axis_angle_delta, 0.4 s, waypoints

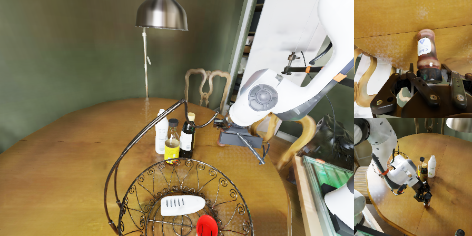R 441 -127 96, 27 -62 -73, 92 40 0, 61. Camera 364 487 461, 42 -76 -50, -85 -52 6

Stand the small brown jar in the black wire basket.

position: 0.0 -0.1 0.1; rotation: -0.56 0.07 -0.83 0.1; gripper: 0.7
